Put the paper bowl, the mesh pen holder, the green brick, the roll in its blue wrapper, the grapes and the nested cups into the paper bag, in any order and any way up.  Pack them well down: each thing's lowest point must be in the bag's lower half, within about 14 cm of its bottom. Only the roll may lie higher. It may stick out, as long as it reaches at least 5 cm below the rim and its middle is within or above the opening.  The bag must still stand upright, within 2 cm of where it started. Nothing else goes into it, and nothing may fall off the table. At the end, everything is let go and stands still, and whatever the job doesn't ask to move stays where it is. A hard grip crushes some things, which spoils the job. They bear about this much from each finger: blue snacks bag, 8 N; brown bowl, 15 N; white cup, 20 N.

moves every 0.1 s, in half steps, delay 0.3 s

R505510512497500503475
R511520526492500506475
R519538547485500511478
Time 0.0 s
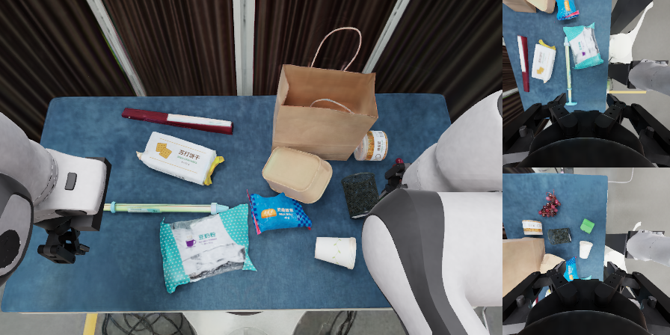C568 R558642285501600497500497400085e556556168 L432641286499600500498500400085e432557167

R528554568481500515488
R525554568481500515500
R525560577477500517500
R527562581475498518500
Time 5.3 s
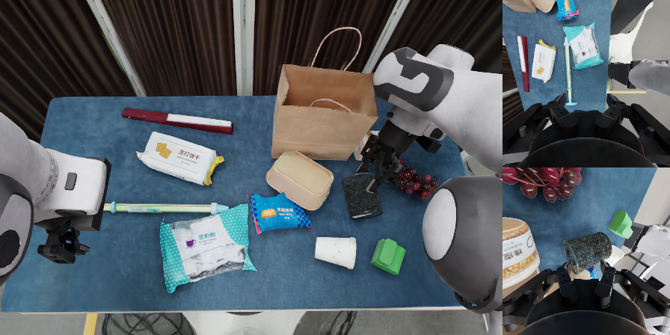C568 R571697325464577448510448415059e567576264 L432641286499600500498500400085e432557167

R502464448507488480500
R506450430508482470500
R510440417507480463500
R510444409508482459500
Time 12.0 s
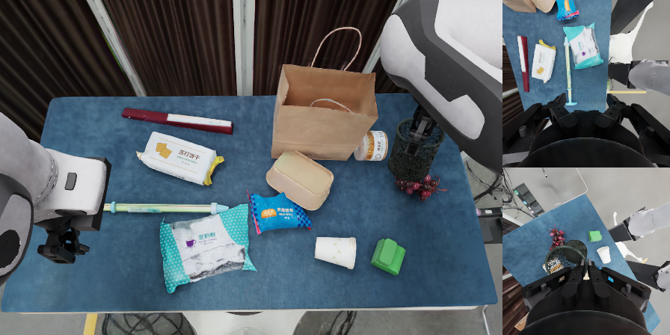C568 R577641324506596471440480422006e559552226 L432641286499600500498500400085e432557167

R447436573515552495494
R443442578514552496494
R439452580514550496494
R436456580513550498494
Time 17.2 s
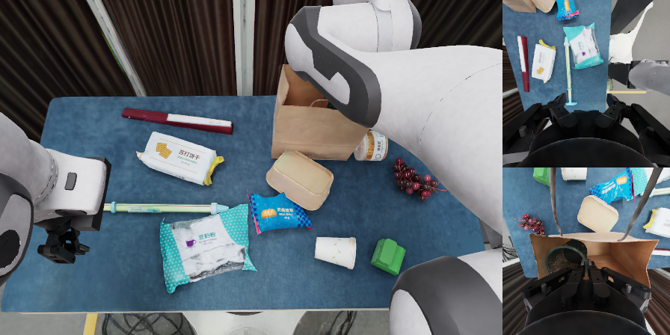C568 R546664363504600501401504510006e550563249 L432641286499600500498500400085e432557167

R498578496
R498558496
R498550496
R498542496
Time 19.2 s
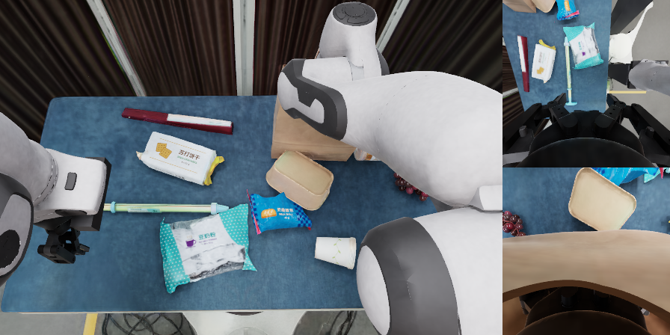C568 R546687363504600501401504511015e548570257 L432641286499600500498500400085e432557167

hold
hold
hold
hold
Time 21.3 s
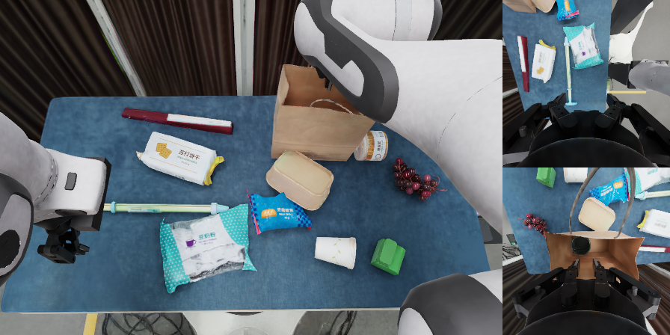C568 R550648362500600504401500510037e552559243 L432641286499600500498500400085e432557167

R565506408499502516500
R557508404501502514500
R550512397502502515500
R541514392502502515500
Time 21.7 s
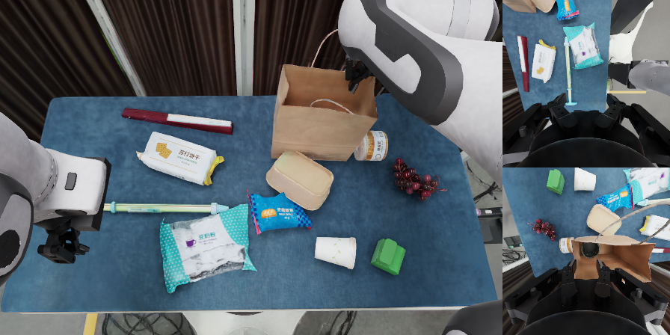C568 R563648354494600503401494512043e556556237 L432641286499600500498500400085e432557167

R535516389504502517500
R528520385504502517500
R523522386505502515500
R517526383505502515500
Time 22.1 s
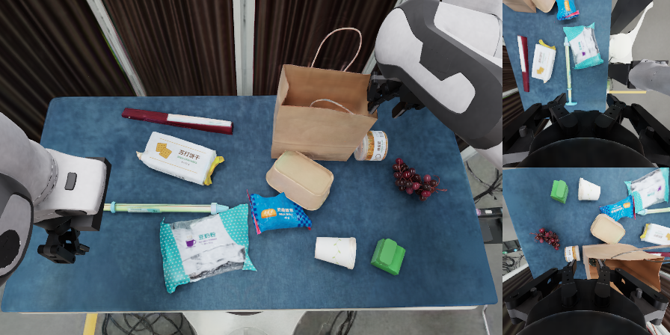C568 R570651343487599503402486513043e559552228 L432641286499600500498500400085e432557167

R508528383505502515500
R503530384505502515500
R498532385505502515500
R497520414505500510500
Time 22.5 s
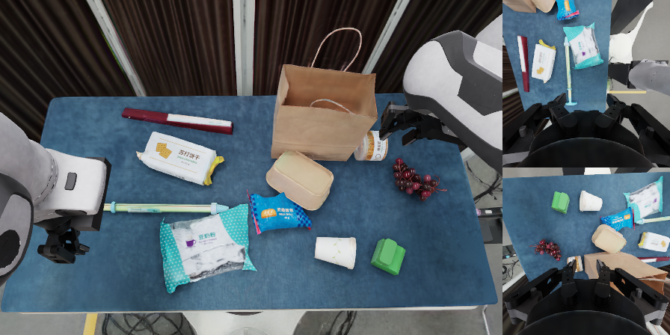C568 R574656329479598504403479514043e562550218 L432641286499600500498500400085e432557167

R493522415505500510500
R487524416505500512500
R485532406505502515500
R490524424503502511500
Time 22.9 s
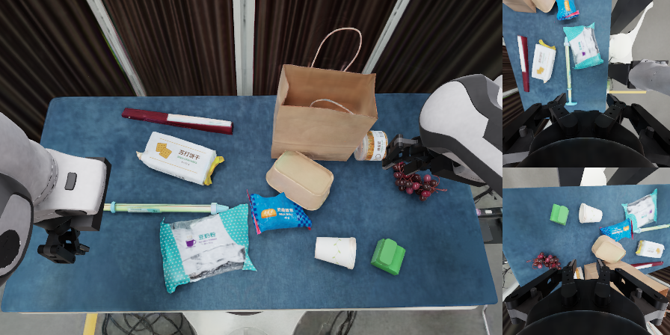C568 R575661316473596505405473514043e564549209 L432641286499600500498500400085e432557167

R489530423505502510500
R483532420506502511500
R479540413505502512500
R484530429505502510500
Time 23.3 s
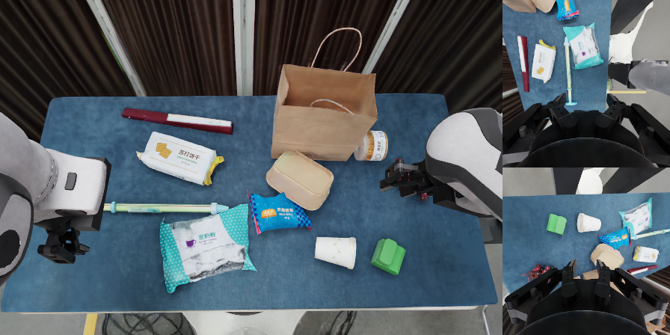C568 R573666306467594506407467515043e565549203 L432641286499600500498500400085e432557167

R481536432505502510500
R477540433505502512500
R472550429504502514500
R477538442503500511500
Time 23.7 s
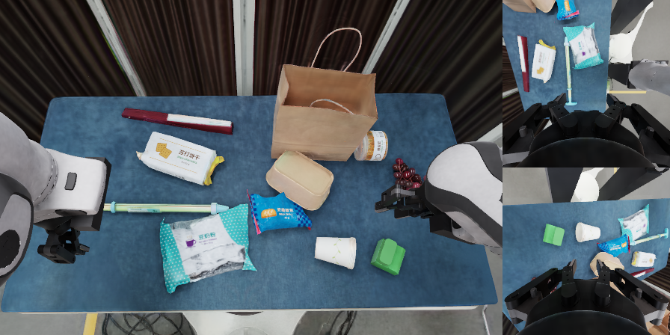C568 R571672297462592507409461516043e566549198 L432641286499600500498500400085e432557167

R476540452503500508500
R475536462505500507500
R474536469505500507500
R476536470503500508500
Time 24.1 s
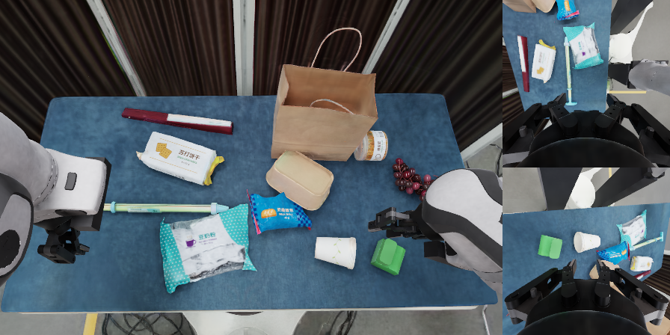C568 R568680289457590508412456517043e567549196 L432641286499600500498500400085e432557167

R480532474502500507500
R485528481
R489526485
R491524489500498503500
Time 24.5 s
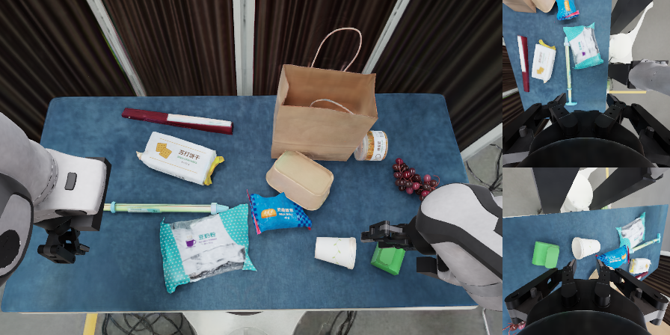C568 R565684285453588510414452517043e567549197 L432641286499600500498500400085e432557167

R490524491
R491526489
R491526489
R492520490e490498526
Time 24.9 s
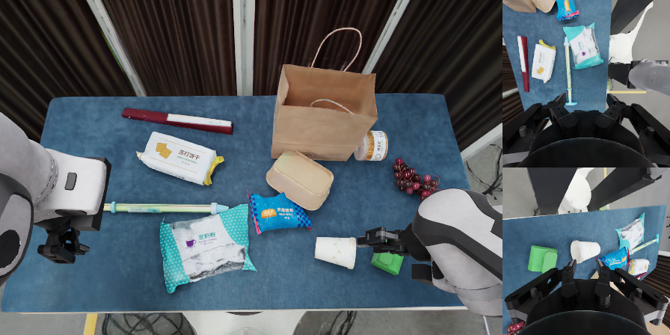C568 R564687284451587511415450516043e568549198 L432641286499600500498500400085e432557167

R495514493e490498520
R497510494
R500506494
R501506496
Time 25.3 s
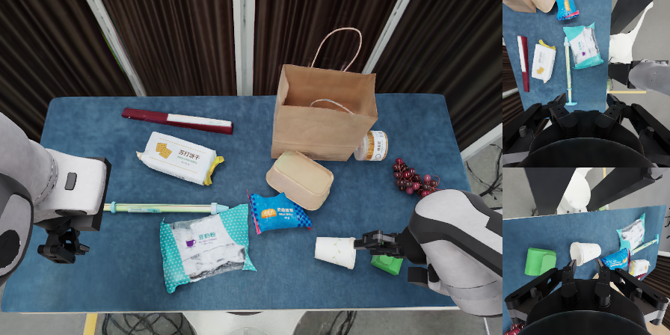C568 R563689283451586511415449516043e568549201 L432641286499600500498500400085e432557167

R503504494
R501504496
R501504496
hold
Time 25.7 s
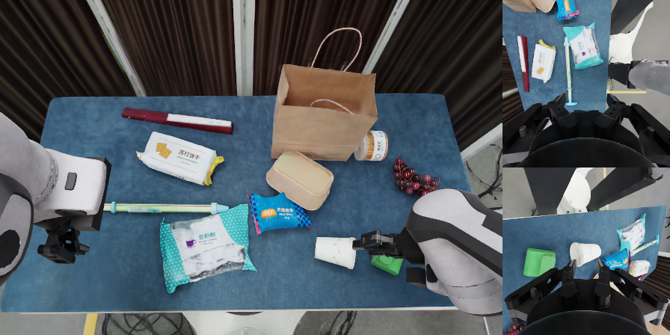C568 R563690283451587511415450516043e567549202 L432641286499600500498500400085e432557167

hold
hold
hold
hold
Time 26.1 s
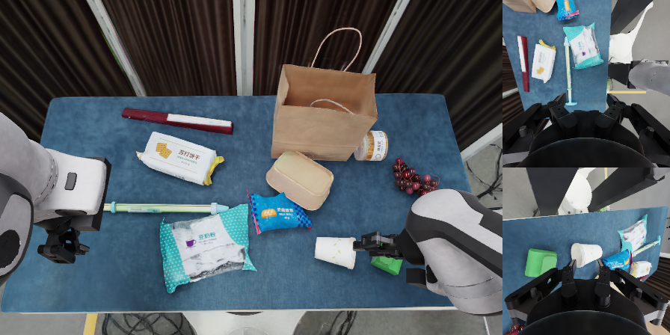C568 R563691282452587510415451516043e567549202 L432641286499600500498500400085e432557167

R493508502500500503500
R487518502
R478536504
R471550506497500500500
R469558507
R474560508
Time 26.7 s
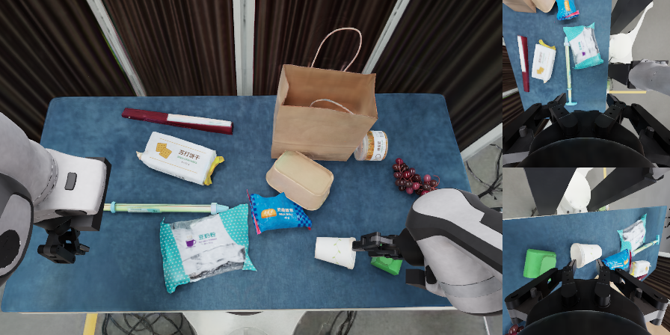C568 R562692282450586511416448516043e566549205 L432641286499600500498500400085e432557167

R482550511
R489538515
R498524517
R501512517
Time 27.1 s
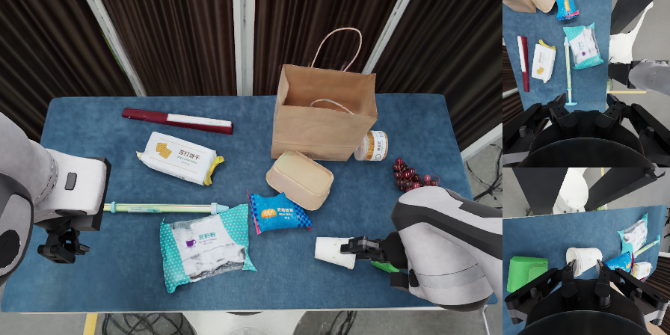C568 R556699282449585511417448517043e564549214 L432641286499600500498500400085e432557167

R494500519
R485490519
R470476521
R457464523
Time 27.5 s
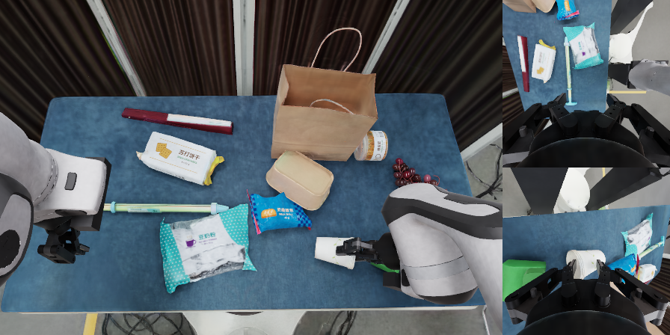C568 R556702282449586510416449517043e562550219 L432641286499600500498500400085e432557167

R443454524
R435446525
R439450517
R450460511
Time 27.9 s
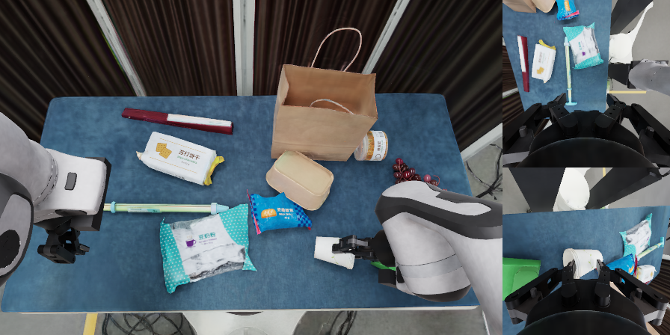C568 R552700284450586509416449516043e562550217 L432641286499600500498500400085e432557167

R461470505
R470478500
R476482500
R476486500
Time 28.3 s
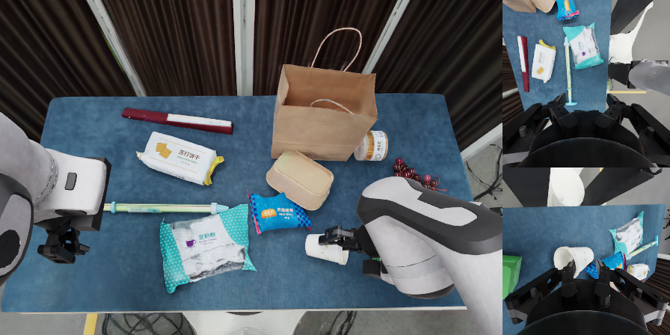C568 R544695287450586510416449516043e562549213 L432641286499600500498500400085e432557167

R476488500
R475488501
R477488501
R482488502501506499460
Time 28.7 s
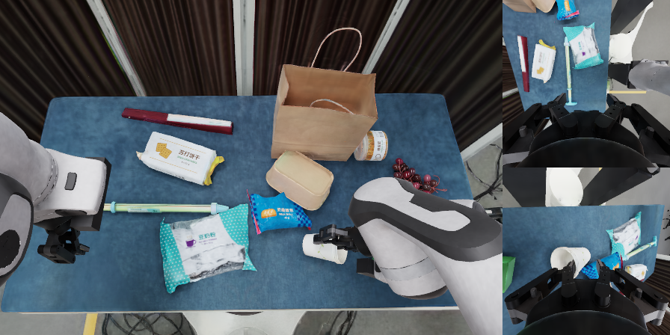C568 R542695287450586509415449515043e561549212 L432641286499600500498500400085e432557167

R485488502501506499460
R489488501501506499461
R489488501500504500471
R489488501500504500481
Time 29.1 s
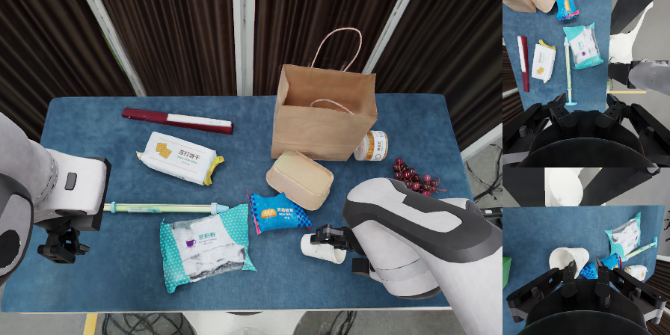C568 R540695287450586509415450515029e561549212 L432641286499600500498500400085e432557167

R492488500500504500490
R496490499500502500494
R499494499500502500495
R501498499500500500495
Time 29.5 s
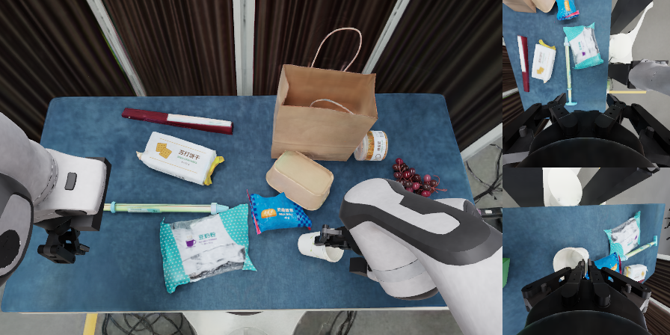C568 R539694287451586510415450517005e561549211 L432641286499600500498500400085e432557167

R504500498
R504502498
R506502500
hold
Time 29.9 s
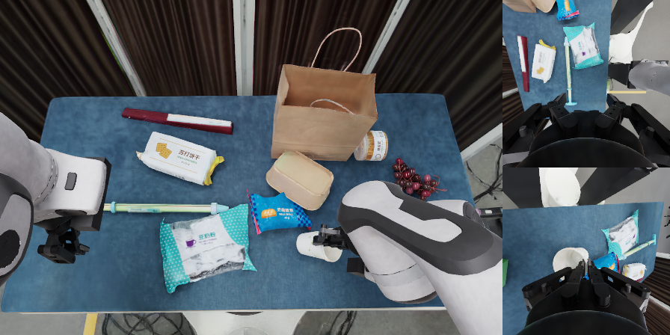C568 R538693287451586511416449517005e562549210 L432641286499600500498500400085e432557167

hold
hold
hold
hold
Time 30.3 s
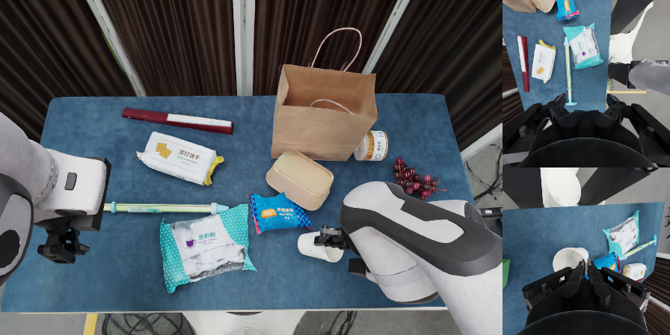C568 R539693287451586511415450517004e562549209 L432641286499600500498500400085e432557167

R499490501
R499480501
R500450506500500497496
R502424510501500493496
R507390519501500487496
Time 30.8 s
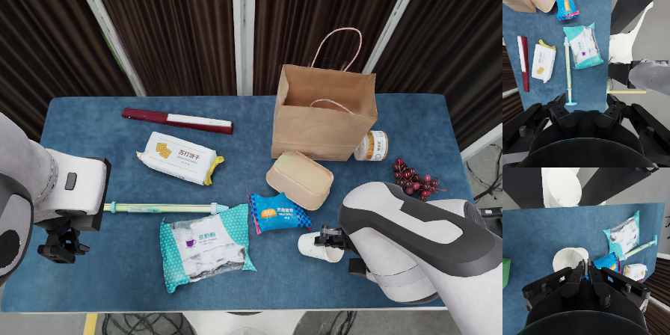C568 R539693287452587510415451517004e563549208 L432641286499600500498500400085e432557167

R511366526500500482496
R521354543500498476496
R530352559500498470496
R538362577498498466496
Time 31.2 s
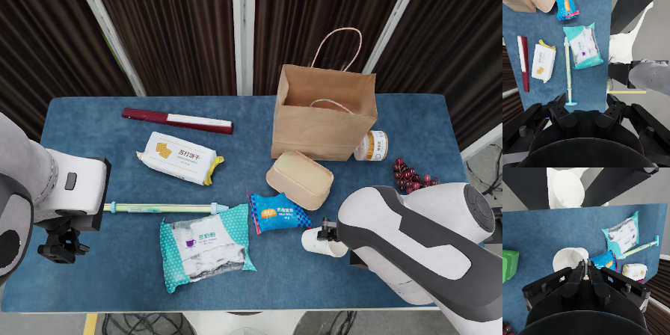C568 R540682290458590507411457516004e564549198 L432641286499600500498500400085e432557167

R541374589494498465496
R542388603491498465496
R541398613490496464496
R540410625487496464496
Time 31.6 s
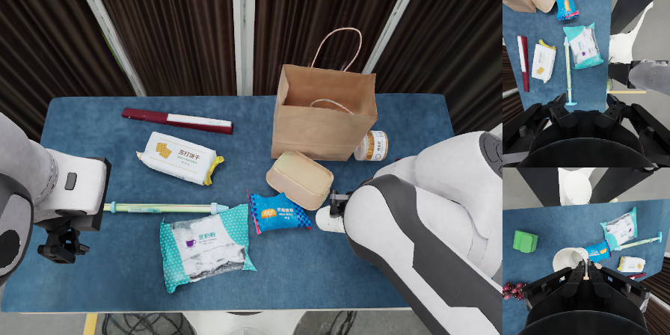C568 R544660299472596509405471514004e562550187 L432641286499600500498500400085e432557167

R538420634485496463496
R531428644484496464496
R528432652484496464496
R517444642486496471496
